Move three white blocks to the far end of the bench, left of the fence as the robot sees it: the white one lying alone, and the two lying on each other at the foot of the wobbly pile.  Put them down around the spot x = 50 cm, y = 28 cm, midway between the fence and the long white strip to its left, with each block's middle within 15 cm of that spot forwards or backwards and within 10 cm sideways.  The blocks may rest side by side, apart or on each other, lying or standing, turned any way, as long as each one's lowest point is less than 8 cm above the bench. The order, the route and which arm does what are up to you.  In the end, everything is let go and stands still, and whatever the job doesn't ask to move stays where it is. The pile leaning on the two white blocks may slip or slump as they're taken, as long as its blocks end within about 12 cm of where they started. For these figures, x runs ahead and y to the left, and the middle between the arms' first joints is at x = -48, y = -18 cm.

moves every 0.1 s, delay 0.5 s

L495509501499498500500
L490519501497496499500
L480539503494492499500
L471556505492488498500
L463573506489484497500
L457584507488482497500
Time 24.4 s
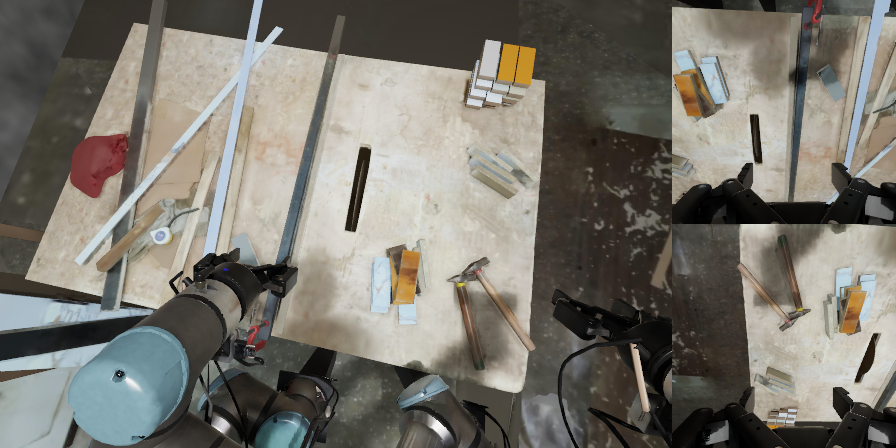C575 R590630251504588546401497516087 L457631269504589546401496516088

L453591507487480496495
L451595506486480496495
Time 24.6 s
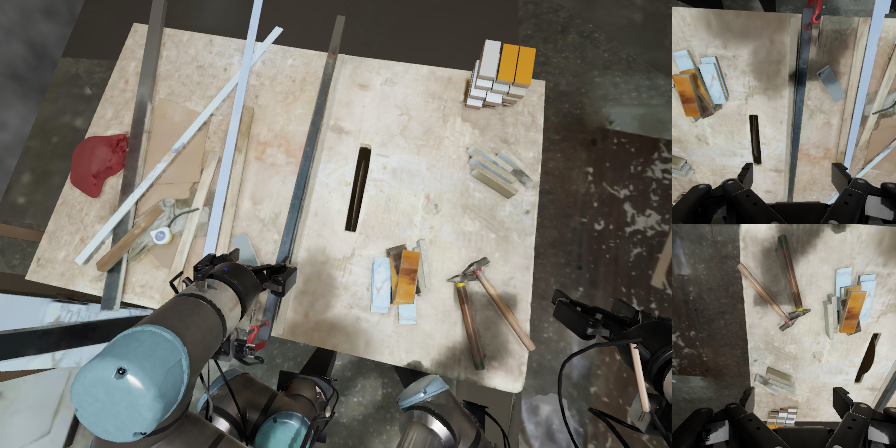C575 R590630251504588546401497516087 L456633269504589545401497515088

L450596506486479496493
L449597506486479496490
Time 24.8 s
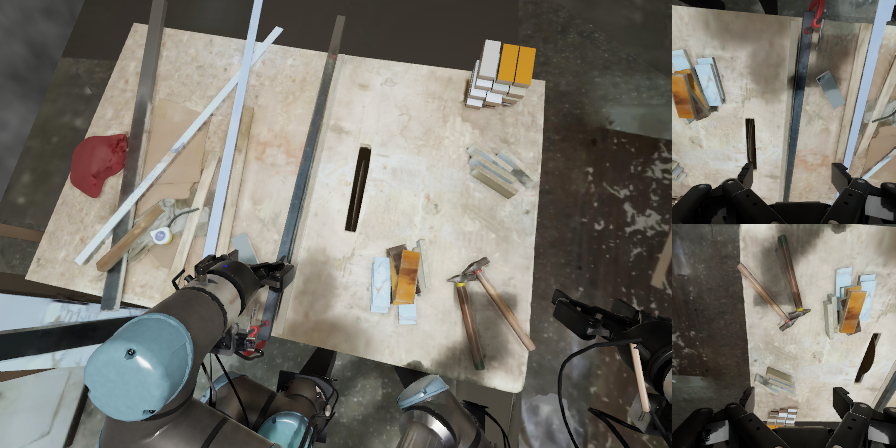C575 R590630251504588546401497516087 L453639269502591542401498511088

L449597506485479496494
L449598506485479496500
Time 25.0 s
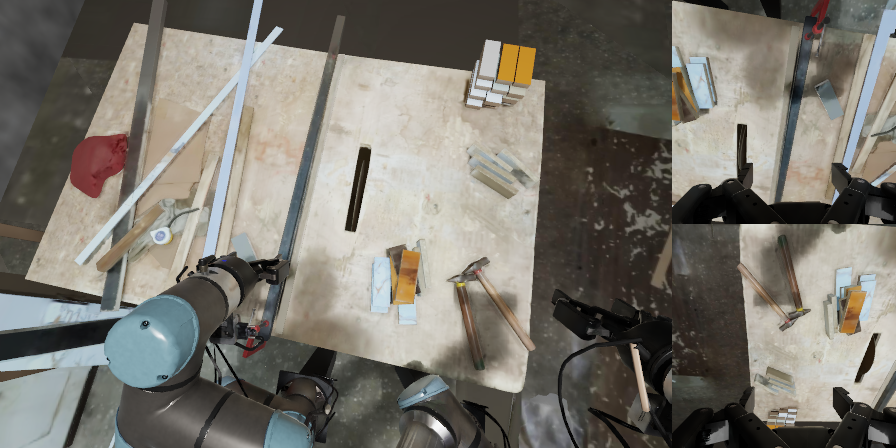C575 R590630251504588546401497516087 L448649270501593538400499504088

L449598505485479497500
L450598505486479497500
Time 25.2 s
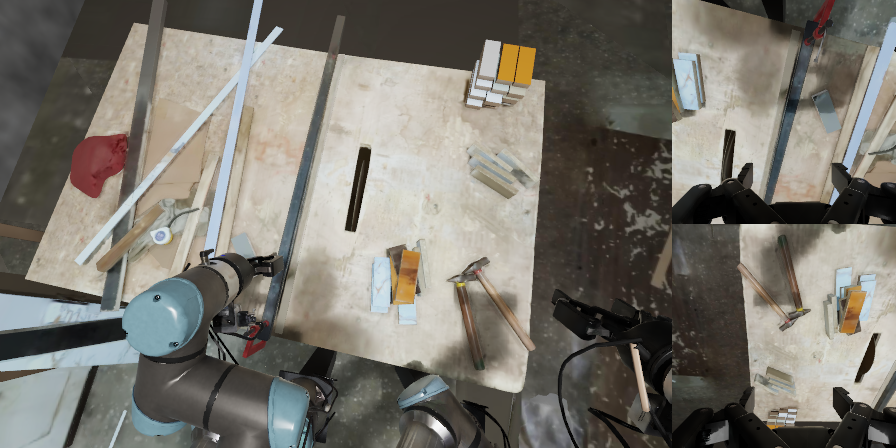C575 R590630251504588546401497516087 L442660271499595532400501495087

L453592505487481497500
L456586504488482497500
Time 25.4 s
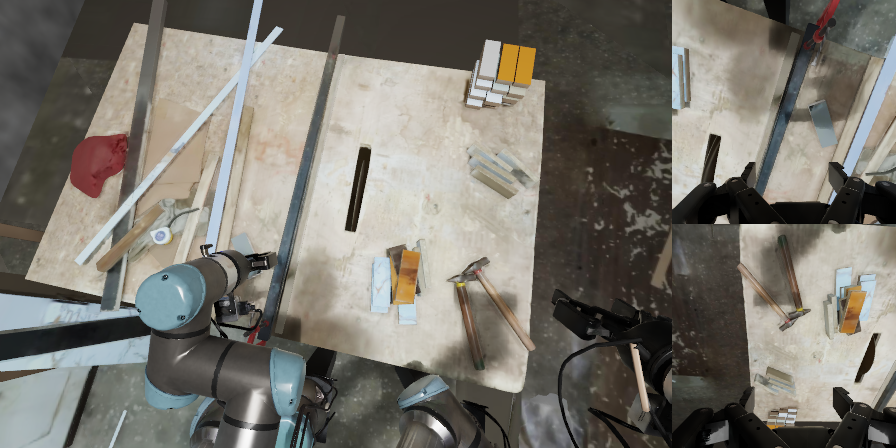C575 R590630251504588546401497516087 L436671272498596527401502486082

L465569503490485497500
L473554502492489498500
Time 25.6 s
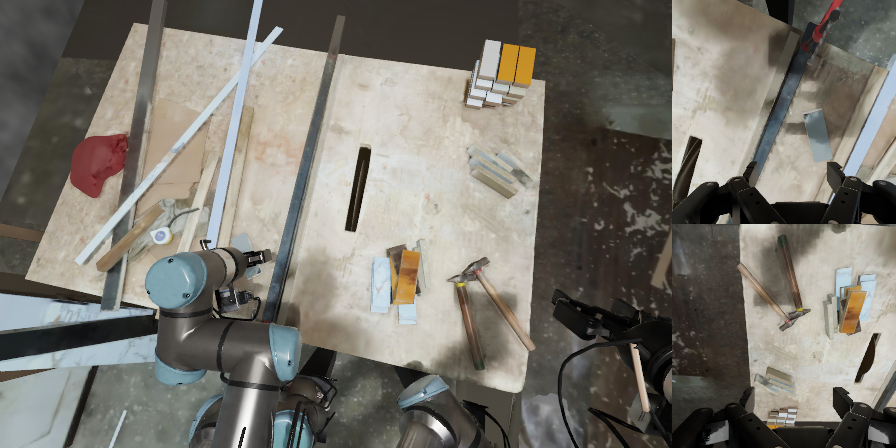C575 R590630251504588546401497516087 L430683274497598520403502478079

L482535502495492499500
L489520502497496499500
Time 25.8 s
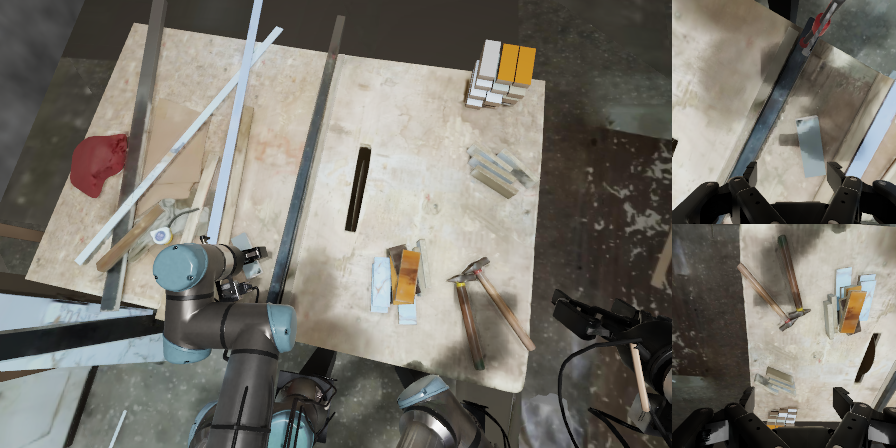C575 R590630251504588546401497516087 L424695274497599514405501469080

L494510502
L497504501
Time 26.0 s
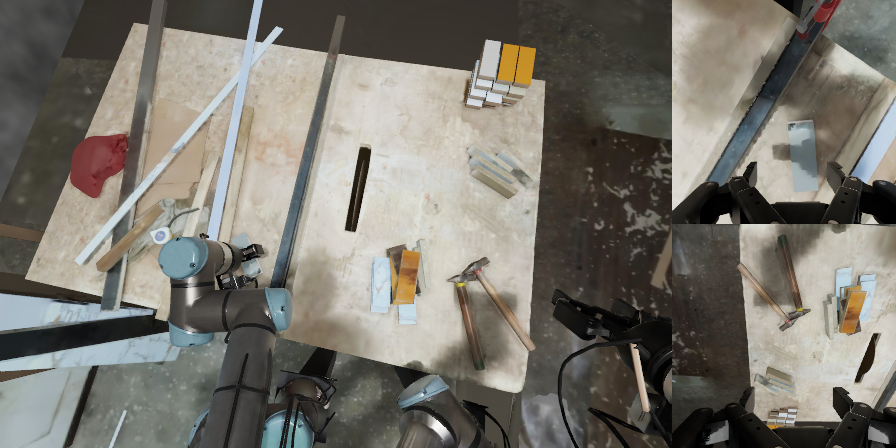C575 R590630251504588546401497516087 L419705275497600509408501462080

L499502501
hold
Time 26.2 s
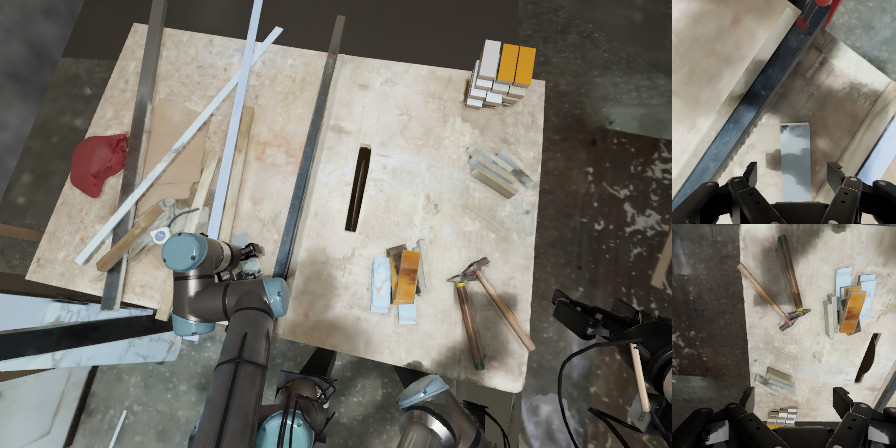C575 R590630251504588546401497516087 L415712275498600505410500457080

hold
hold
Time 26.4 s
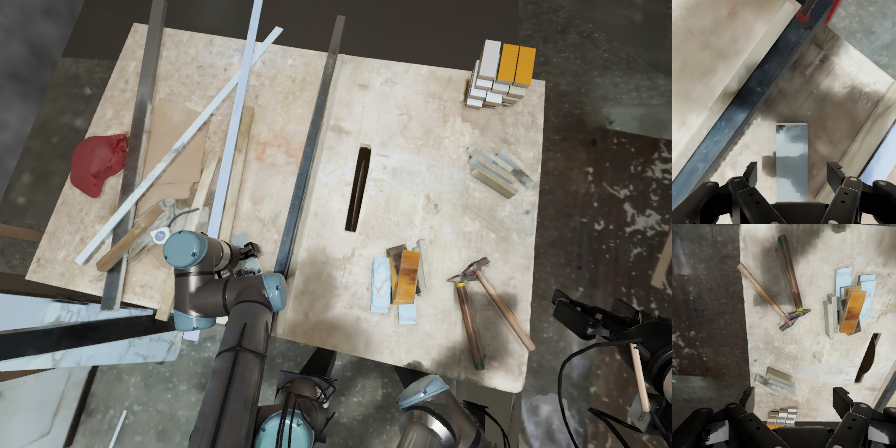C575 R590630251504588546401497516087 L414715275498600503411500455080

hold
hold
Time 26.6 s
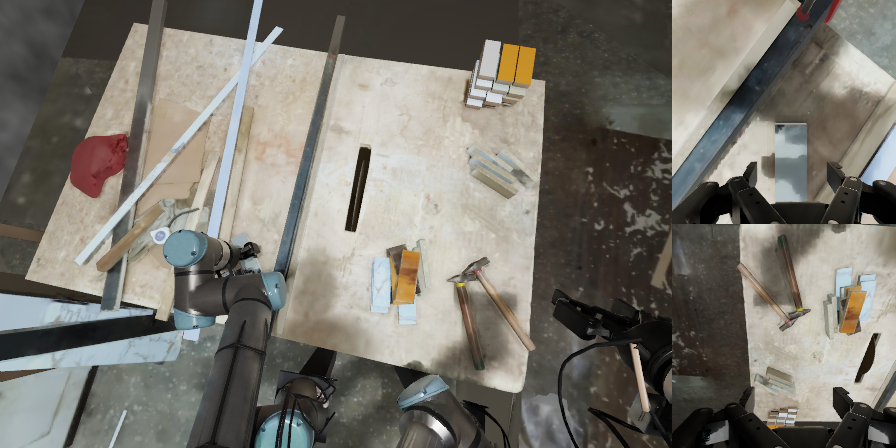C575 R590630251504588546401497516087 L413716275498600503411500455080

L499510501500500500491
L498521501500500500491
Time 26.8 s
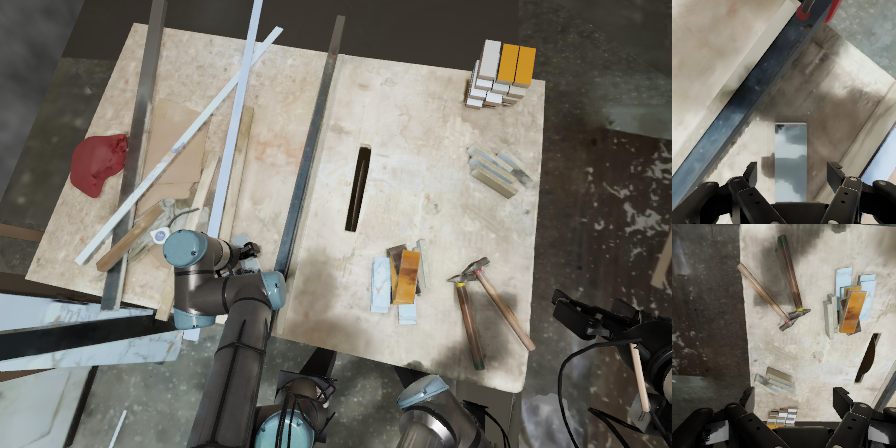C575 R590630251504588546401497516087 L413716276498600503411500455080

L498534501500500500491
L498545500
L498544500500500500494
L499540500
L499533499
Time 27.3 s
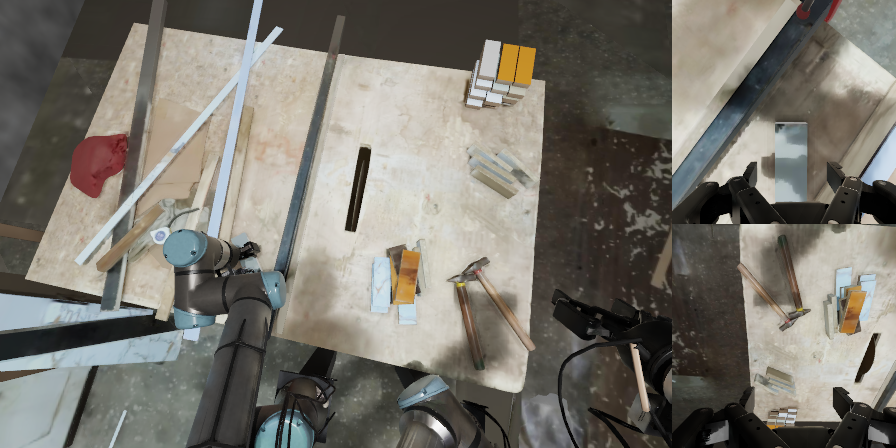C575 R590630251504588546401497516087 L413717276498600503411500455080

L500528499
L500519499
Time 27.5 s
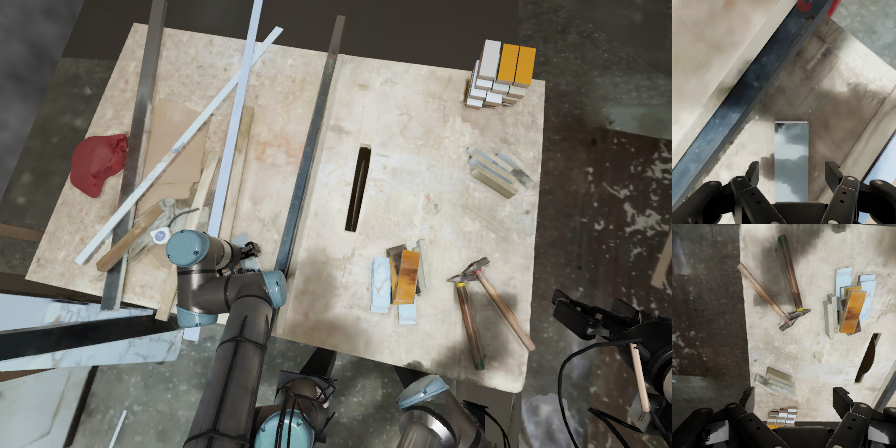C575 R590630251504588546401497516087 L413720276498600503411500455073

L500513498
L500507498
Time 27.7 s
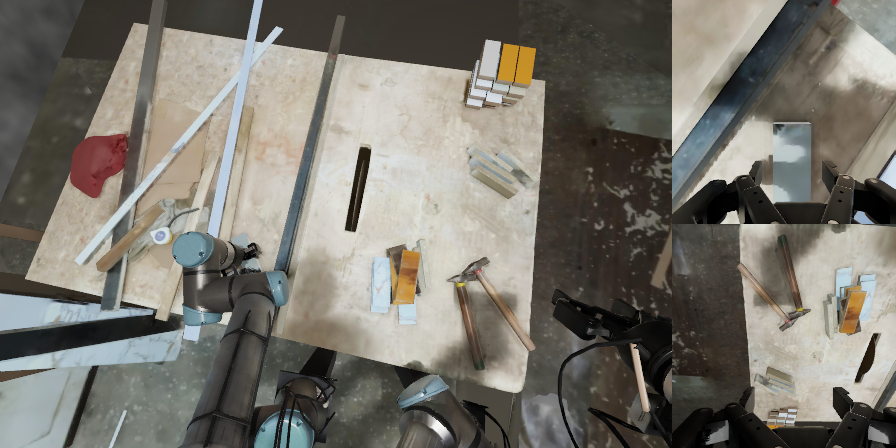C575 R590630251504588546401497516087 L413726277498600503411500455071

L500504498
L500502498
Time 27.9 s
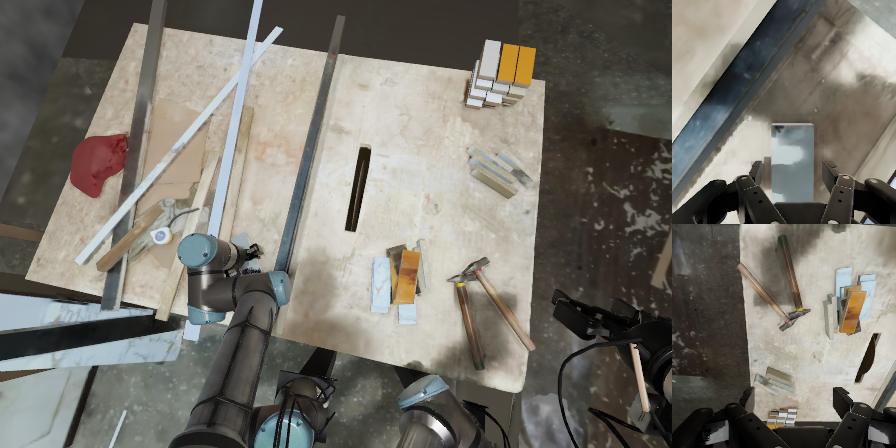C575 R590630251504588546401497516087 L412730277498600503411500455071

L500502499
hold
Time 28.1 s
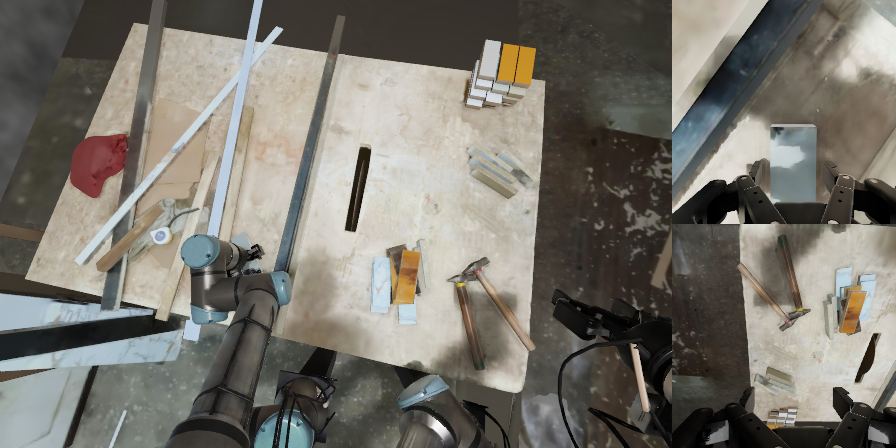C575 R590630251504588546401497516087 L412732277498600503411500455071

hold
hold
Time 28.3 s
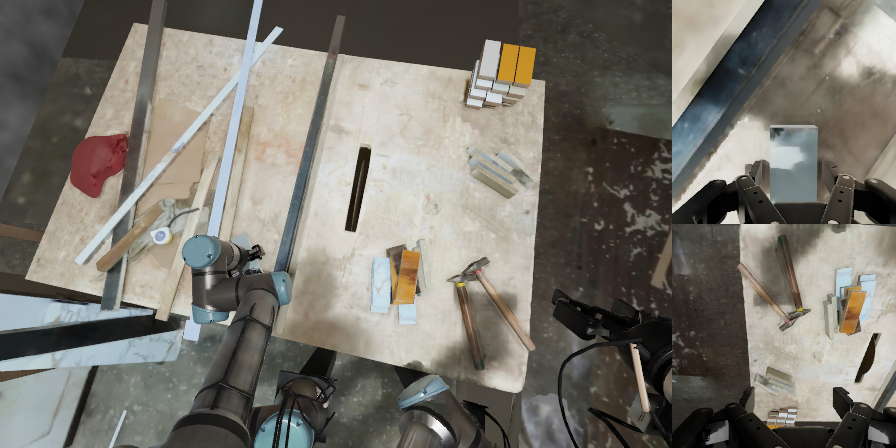C575 R590630251504588546401497516087 L412733277498600503411500455071

L500500500500500500460
L500499500500500500460
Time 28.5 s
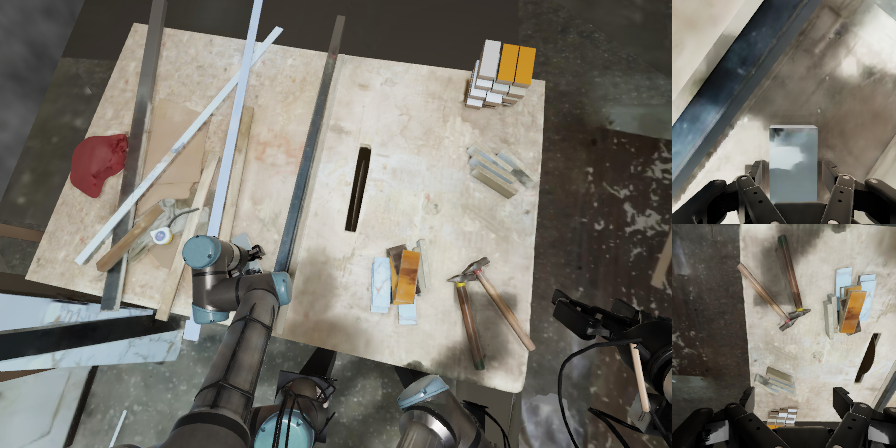C575 R590630251504588546401497516087 L412734277498600503411500455071

L500499500500500500460
hold
L500491500500500500460
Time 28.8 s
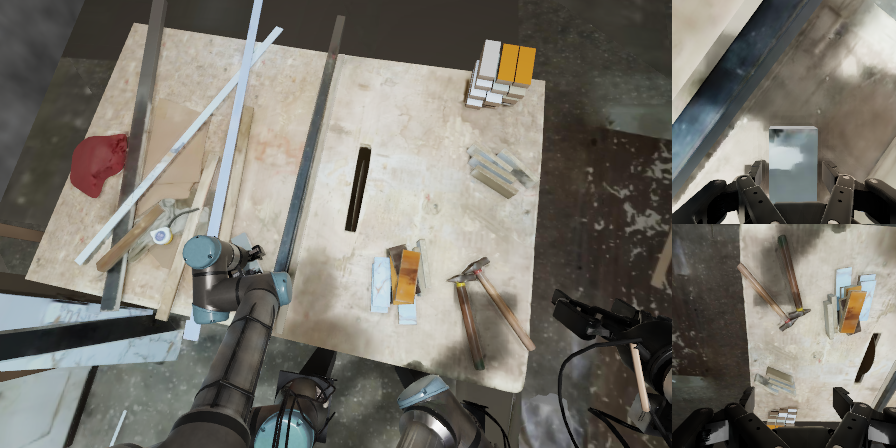C575 R590630251504588546401497516087 L412734276498600503411500455071

L500483500500500500460
L500469501500500500460
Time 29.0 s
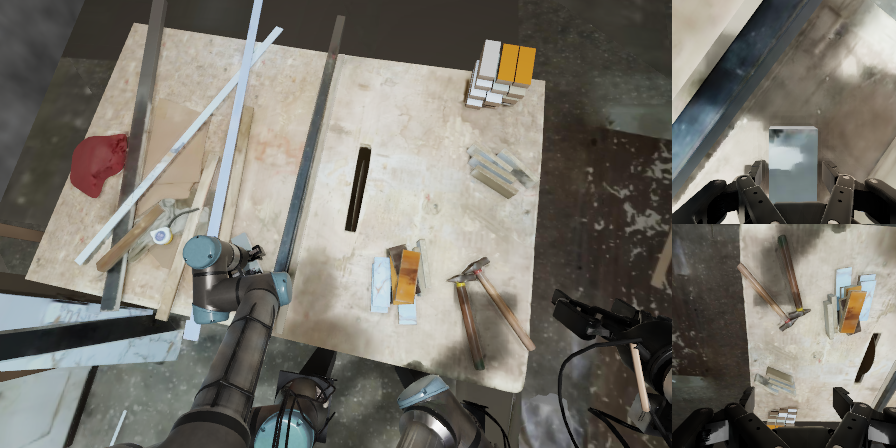C575 R590630251504588546401497516087 L412734276498600503411500455071

L500458501500500500460
L500459501
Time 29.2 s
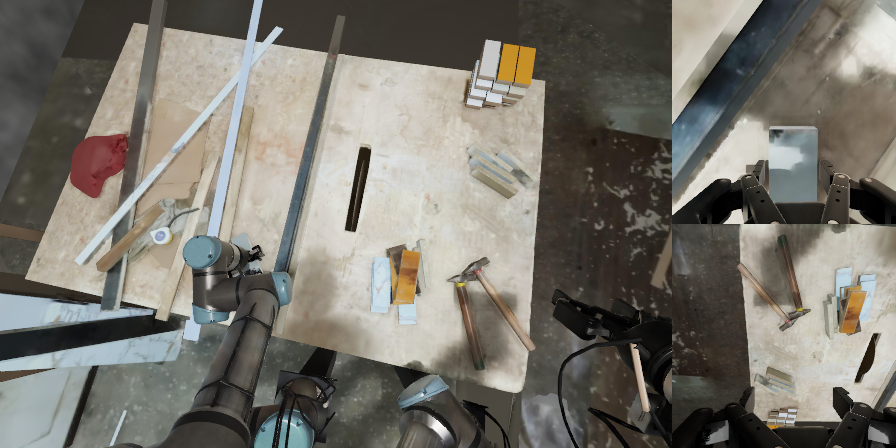C575 R590630251504588546401497516087 L412734276498600503411500455058

L500462501
L500473501
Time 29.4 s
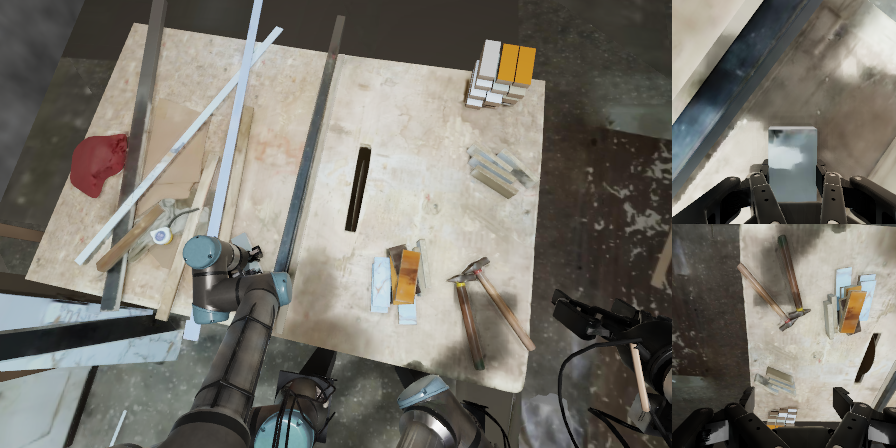C575 R590630251504588546401497516087 L412734276498600503411500455051

L500482501
L500490501
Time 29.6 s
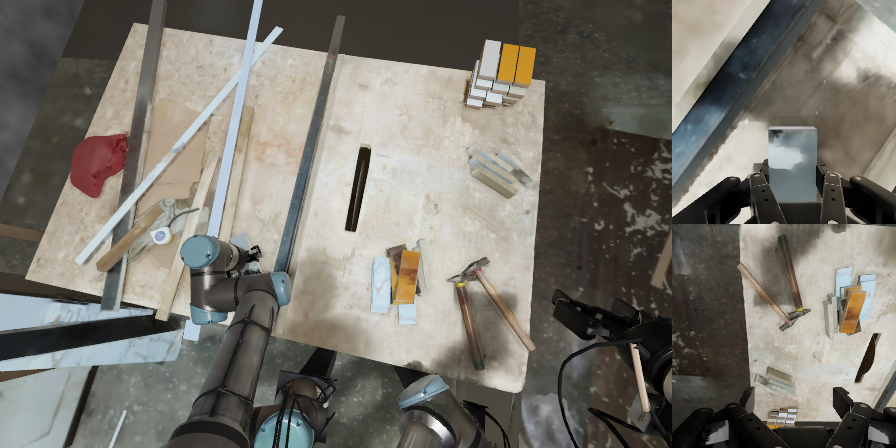C575 R590630251504588546401497516087 L412731276498600502411500455051

L500494501
L500497502
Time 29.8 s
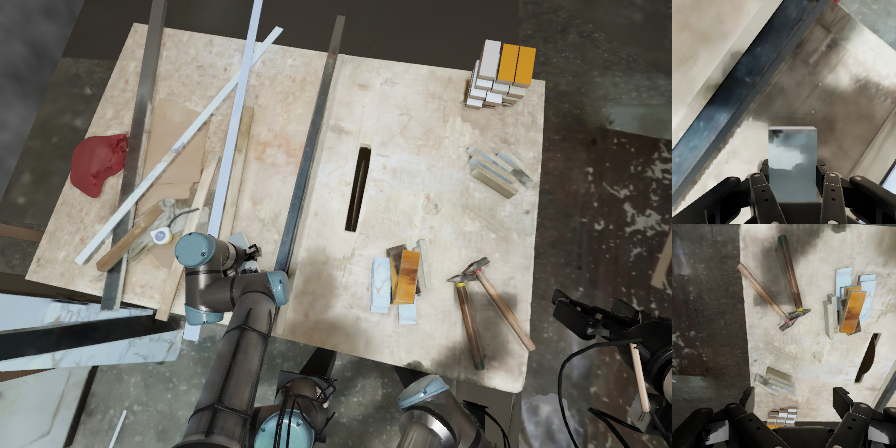C575 R590630251504588546401497516087 L412726276498600502411500455051

L500498502
L500499502
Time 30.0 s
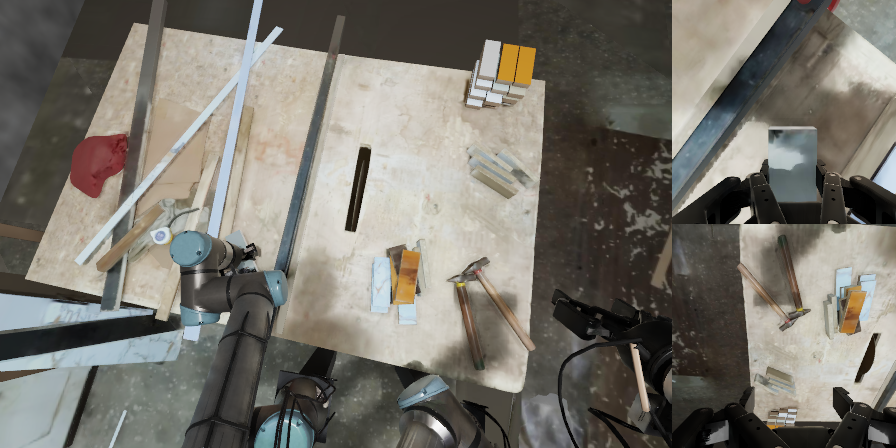C575 R590630251504588546401497516087 L412722276499600502411500455051

hold
hold
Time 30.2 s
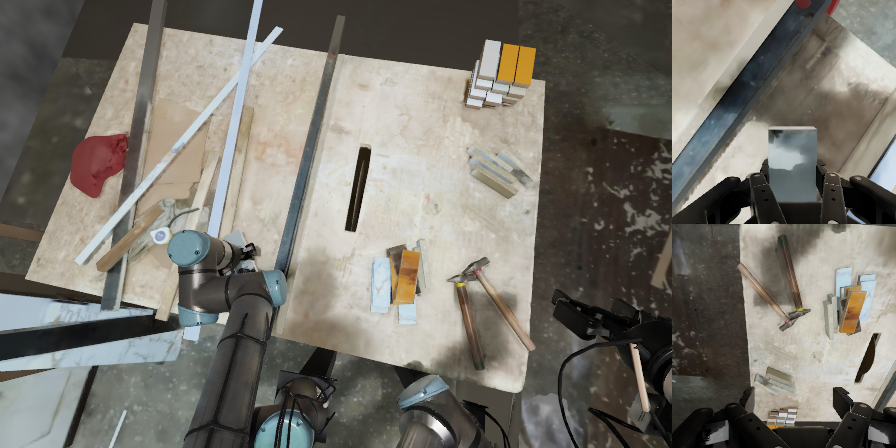C575 R590630251504588546401497516087 L412721276499600502411500455051

hold
hold
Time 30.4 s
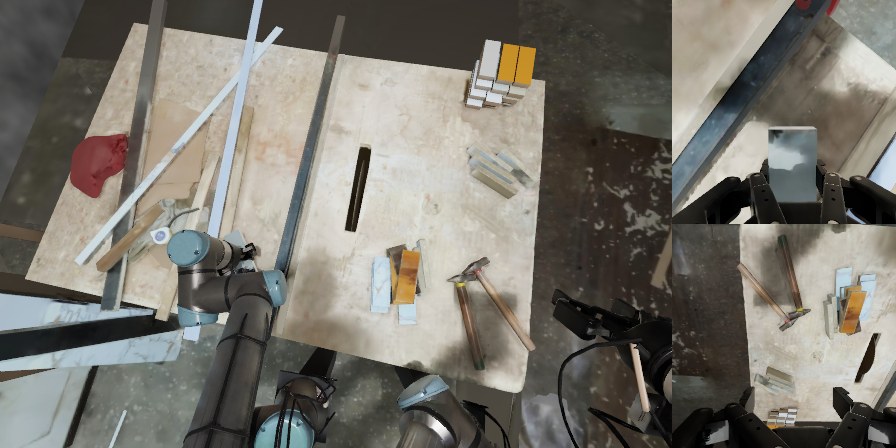C575 R590630251504588546401497516087 L412720276498600502411500455051

L502500511
L504500522
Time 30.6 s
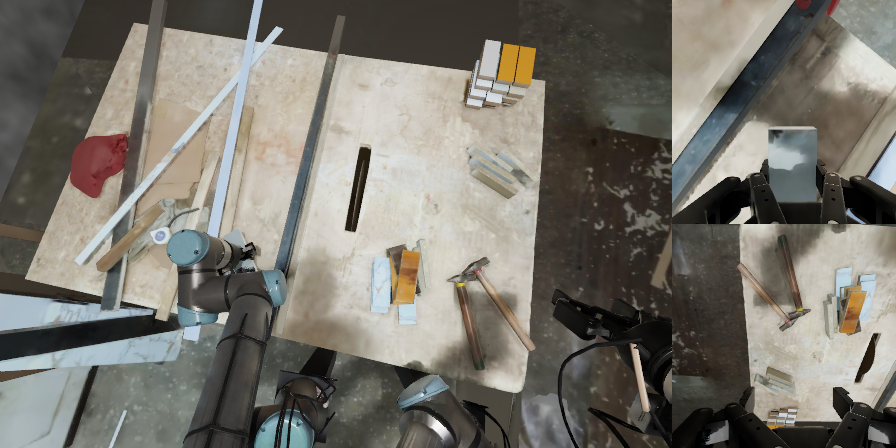C575 R590630251504588546401497516087 L412720276498600502411500455051

L508500546500502500490
L512500567500503500490
L516499586500504500490
L518499598500505500490
L520500606500505500490
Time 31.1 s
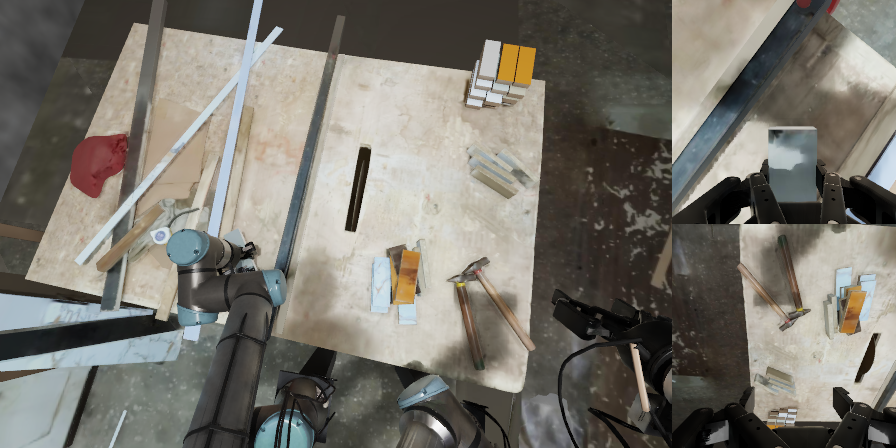C575 R590630251504588546401497516087 L413720277498600503411500455051

L520500609500505500490
L521500611499505500490
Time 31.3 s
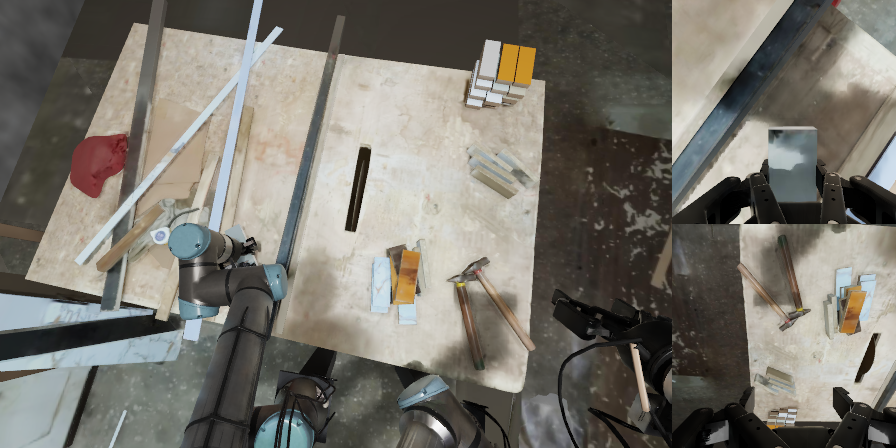C575 R590630251504588546401497516087 L413720282498600503411500455051

L521500612499505500490
L521500612499505500490
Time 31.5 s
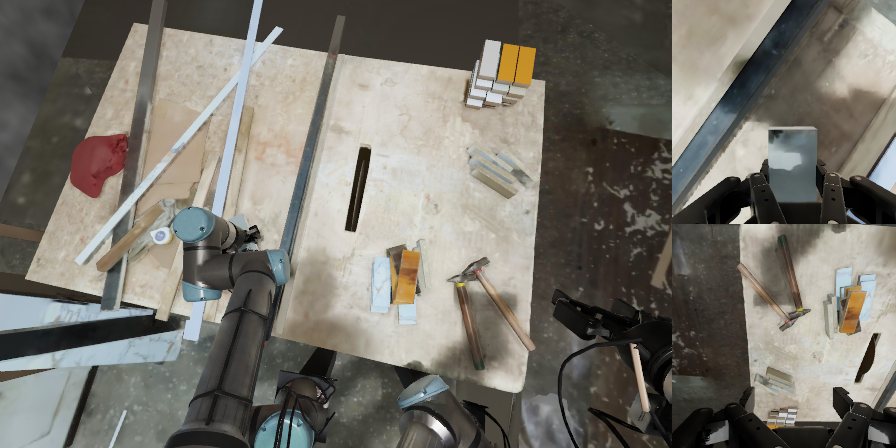C575 R590630251504588546401497516087 L415719292498600503410500457051

L521500612499505500490
L521501612500505500490
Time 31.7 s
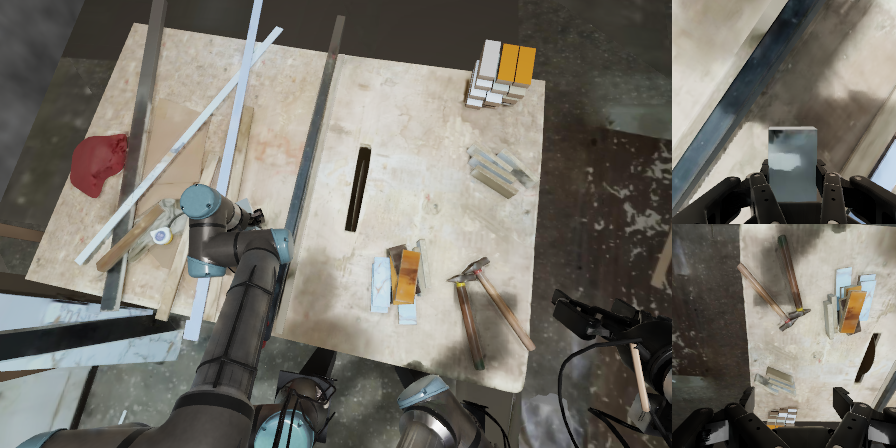C575 R590630251504588546401497516087 L417719304499600503409500458051

L521501612500505500490
L521501612500505500490
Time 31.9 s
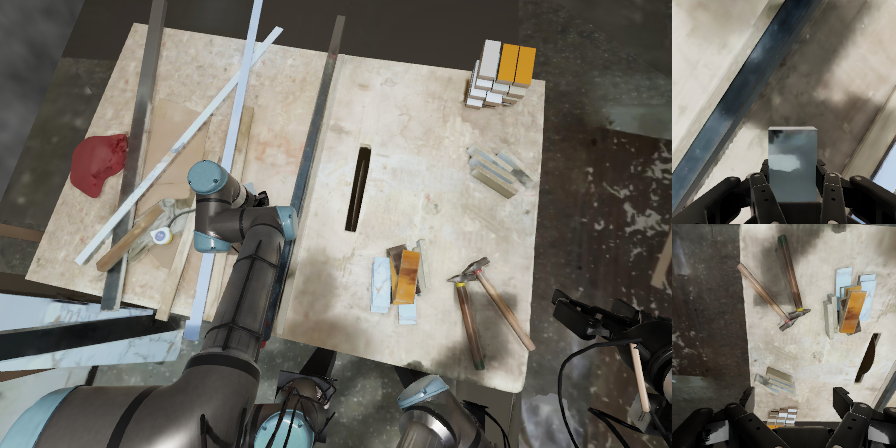C575 R590630251504588546401497516087 L420719318499600503408500460051

L521501612500505500490
L519509602499505500490
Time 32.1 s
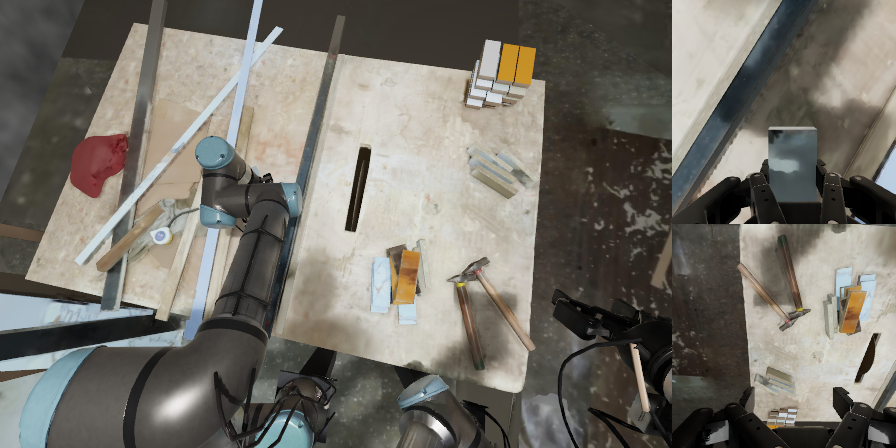C575 R590630251504588546401497516087 L423718331499600503407500462051

L517518593499505500490
L514531572499504500490
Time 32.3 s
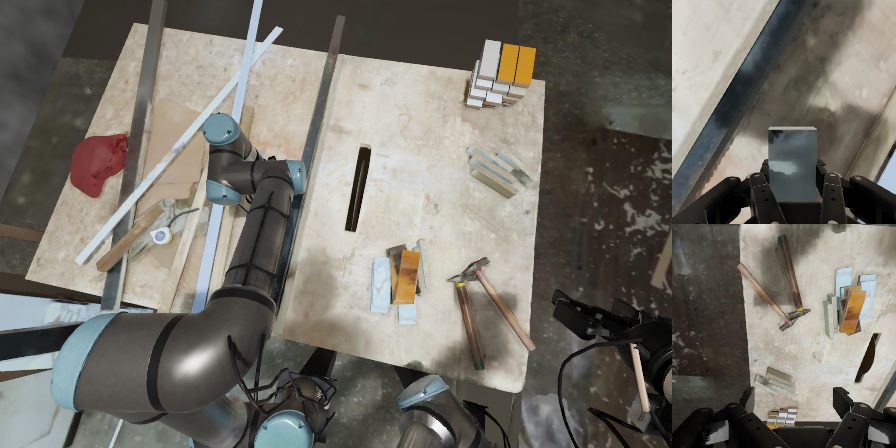C575 R590630251504588546401497516087 L425718345499600503407500464051

L511542554
L507542535
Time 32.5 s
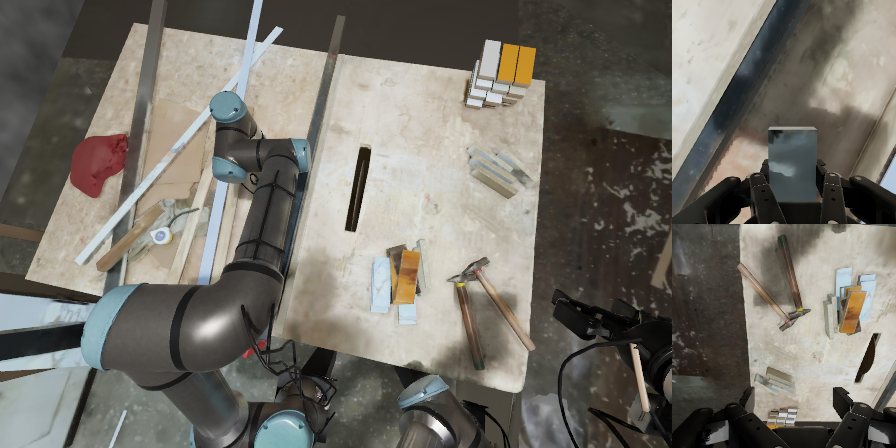C575 R590630251504588546401497516087 L428718359499600504406500466051

L504539521
L502531511
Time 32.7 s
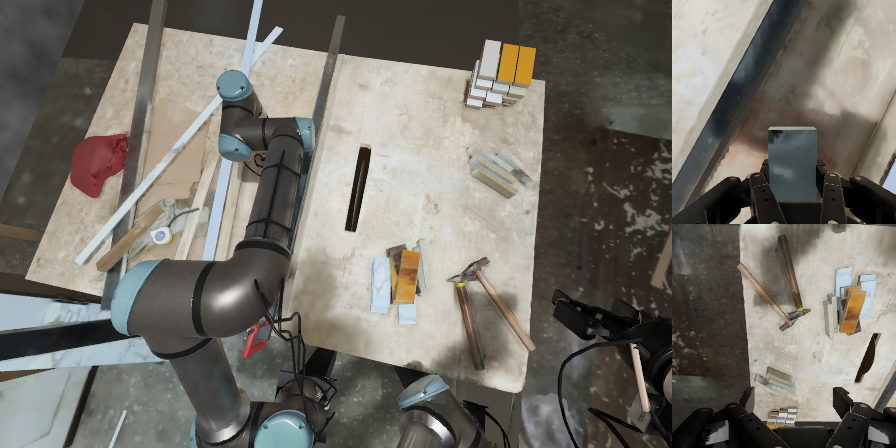C575 R590630251504588546401497516087 L430718372499600504405500468051

L501525505
L501517502
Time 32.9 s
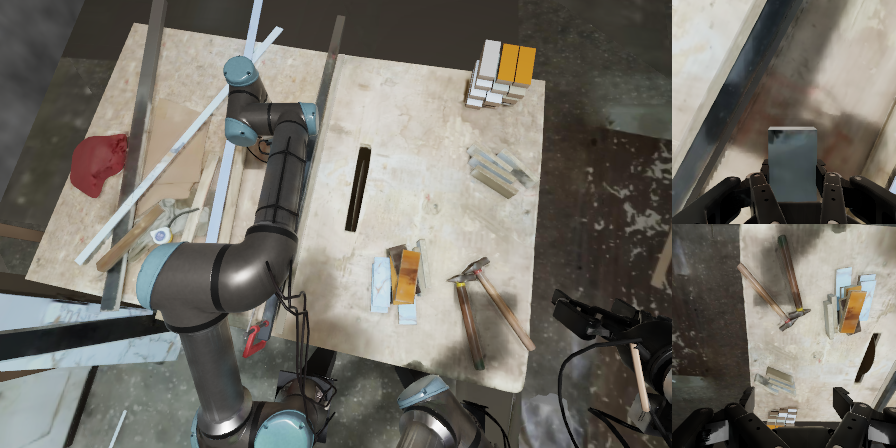C575 R590630251504588546401497516087 L432721382499600503405500470051

L501511500
L501507500
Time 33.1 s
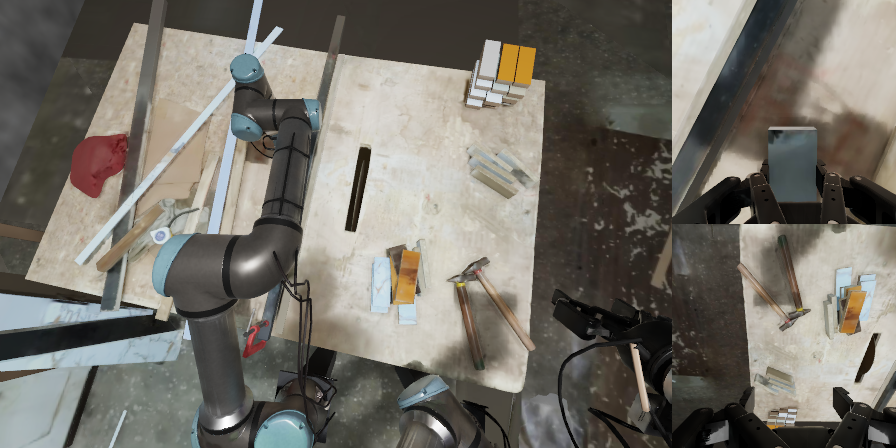C575 R590630251504588546401497516087 L433726387499600503405500470051

L500505499
L500504499
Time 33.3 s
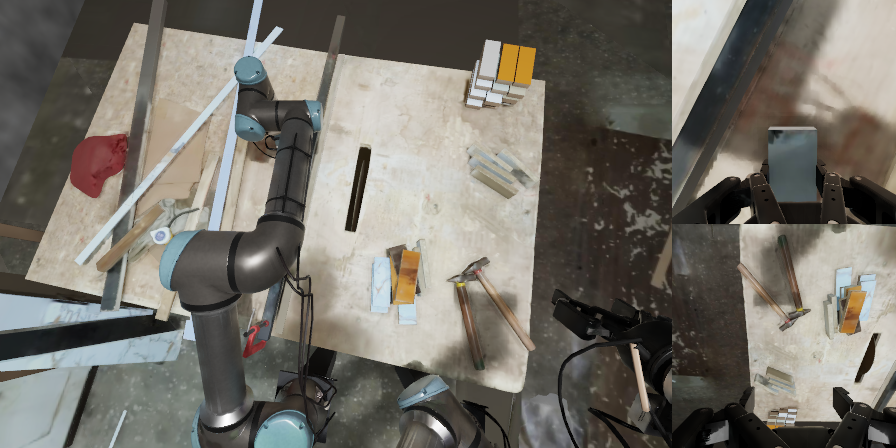C575 R590630251504588546401497516087 L434730389499600503404500470051

L500504499
L500503499
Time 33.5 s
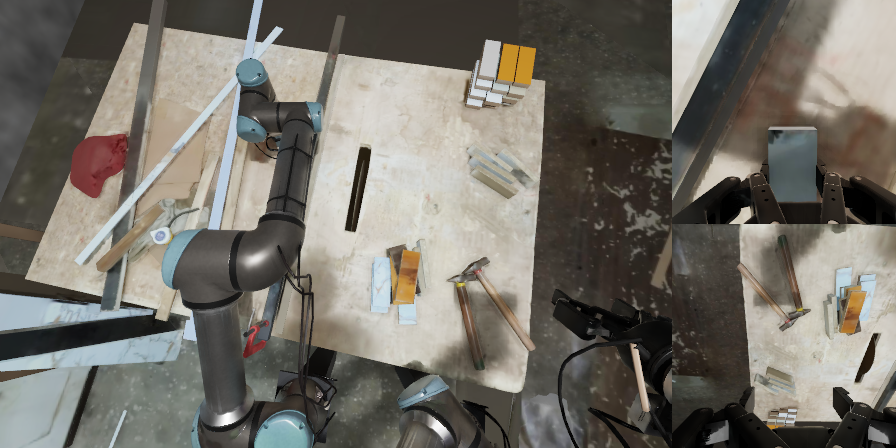C575 R590630251504588546401497516087 L434732389499600503404500471051

L500502499
hold
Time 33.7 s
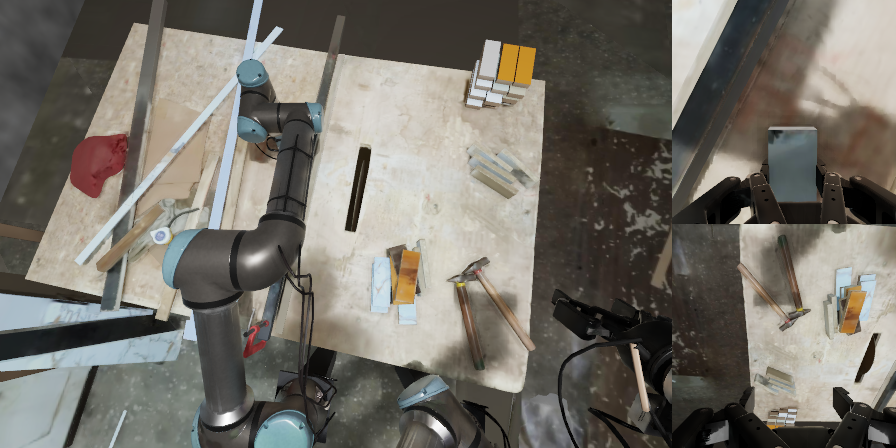C575 R590630251504588546401497516087 L434732389499600503404500471051

hold
hold
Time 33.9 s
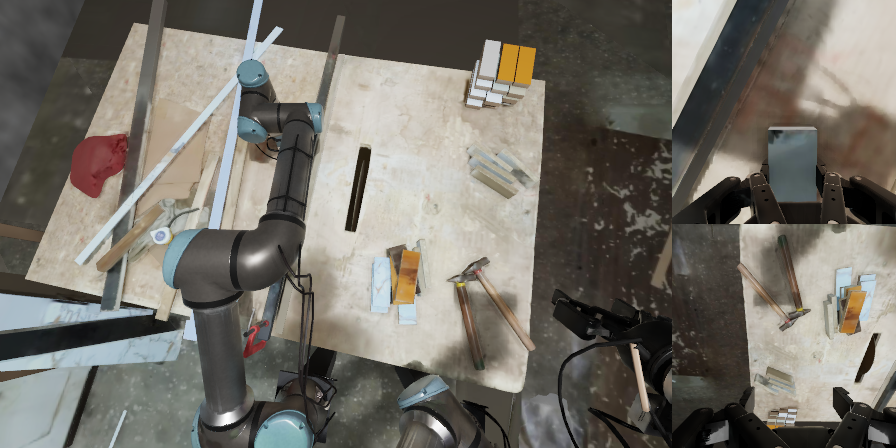C575 R590630251504588546401497516087 L434733389499600503404500471051

L500500499500500500515
L500500499500500500515
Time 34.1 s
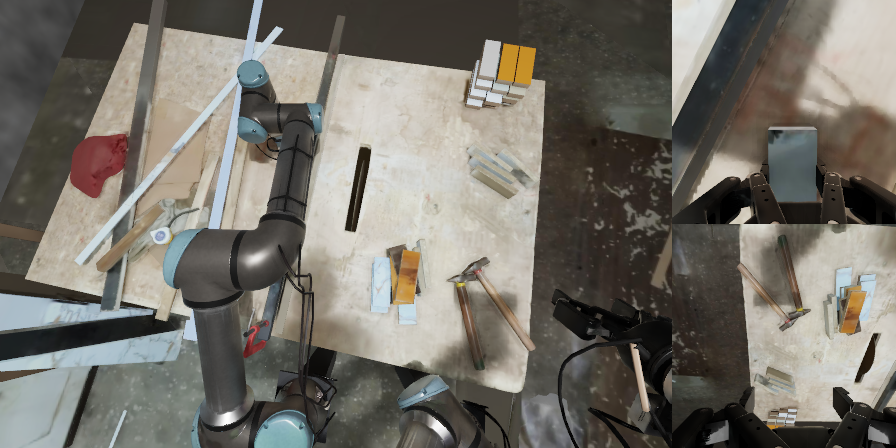C575 R590630251504588546401497516087 L434733389499600503404500471051

L500500500500500500515
L500499500500500500515
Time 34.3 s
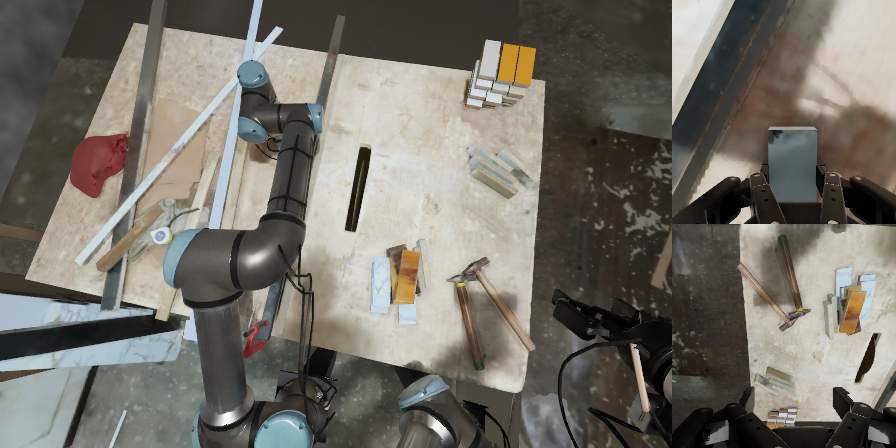C575 R590630251504588546401497516087 L434733389499600503404500471051

L500499500500500500515
hold
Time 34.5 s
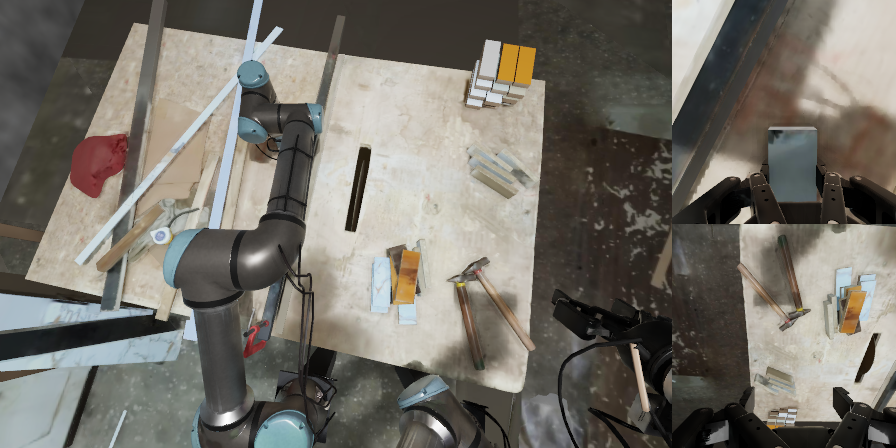C575 R590630251504588546401497516087 L434733389499600503404500471051

hold
hold
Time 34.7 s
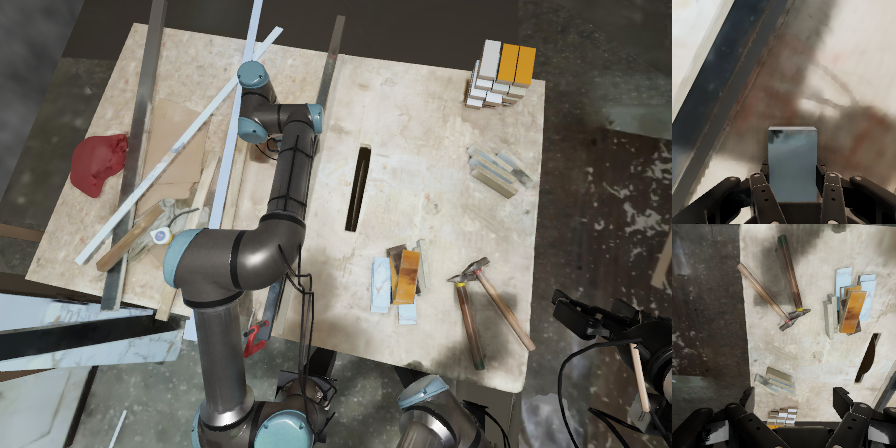C575 R590630251504588546401497516087 L434734389499600503404500471051

hold
hold
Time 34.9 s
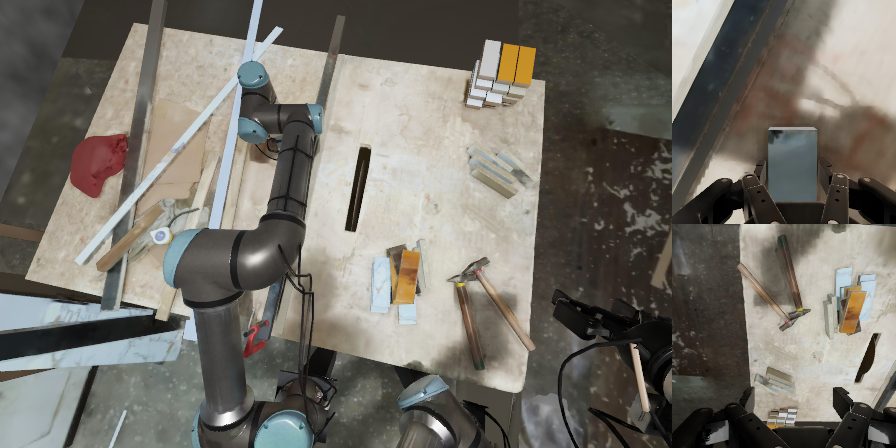C575 R590630251504588546401497516087 L434734389499600503404500471064

hold
L500498501
